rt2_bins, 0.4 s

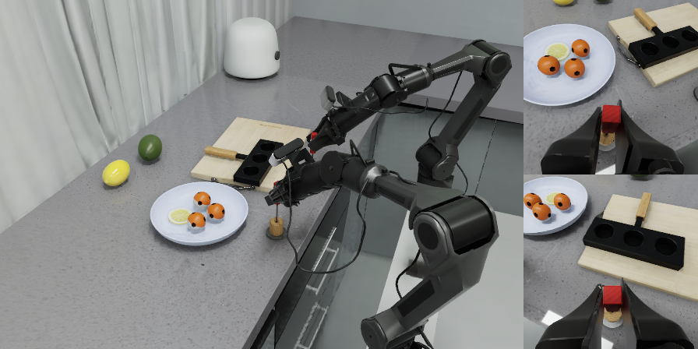R 282 -123 111, 70 29 -66, 37 -93 -1, 13. L 287 106 110, 68 -32 -66, -43 -90 0, 13. Camera -17 925 747, 32 -77 -56, -92 -38 0

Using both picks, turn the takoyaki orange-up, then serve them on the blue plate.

0 129 128 125 127 131 128 255 129 127 124 130 130 128 255
